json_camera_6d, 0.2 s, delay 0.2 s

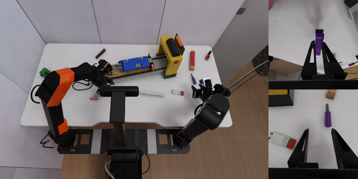R 366 -20 953, -13 -51 85, 99 -14 7, 42. L -139 12 944, 32 40 86, 41 -87 26, 12. Camera 896, 2 -46 -89
{"right": {"position": [0.366, -0.020, 0.953], "rotation": [-0.083, -0.848, -0.523, 0.988, -0.137, 0.066], "gripper": 0.042}, "left": {"position": [-0.139, 0.012, 0.944], "rotation": [-0.857, -0.268, 0.441, 0.408, -0.874, 0.262], "gripper": 0.012}}

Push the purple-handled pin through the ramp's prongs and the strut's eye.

{"right": {"position": [0.394, -0.024, 1.004], "rotation": [-0.079, -0.849, -0.522, 0.982, -0.157, 0.107], "gripper": 0.042}, "left": {"position": [-0.142, -0.003, 0.931], "rotation": [-0.741, -0.429, 0.516, 0.542, -0.836, 0.083], "gripper": 0.000}}
